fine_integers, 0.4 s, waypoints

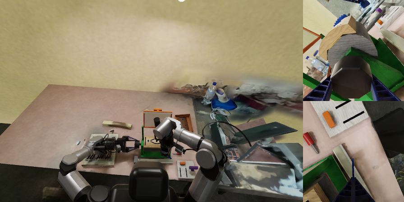R 304 -148 158, -15 -22 -96, -89 45 3, 2. L 405 72 105, 0 -100 1, -65 -1 -76, 54. Camera -91 -22 1077, 70 -1 -71, 2 -100 3
30406,-14843,15839,15185,-24591,1618,219,40475,7161,10528,6722,-18009,18191,5436

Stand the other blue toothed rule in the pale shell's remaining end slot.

32182,-11868,18176,19169,-22409,2510,0,40485,7174,10525,6715,-18011,18192,2973
